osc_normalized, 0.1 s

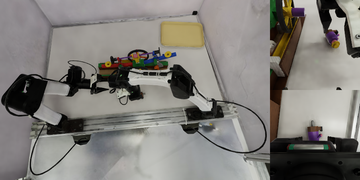R 145 -24 56, 2 -26 -97, -99 -10 1, 58. L 207 149 81, -2 -94 -33, -100 3 -2, 52. Camera -145 5 885, 36 -2 -93, -9 -100 -2

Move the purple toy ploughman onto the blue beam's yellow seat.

[0.000, 0.000, 0.000, 0.000, 0.000, 0.000, -0.24, 0.000, 0.000, 0.000, -0.004, -0.003, -0.004, -0.11]
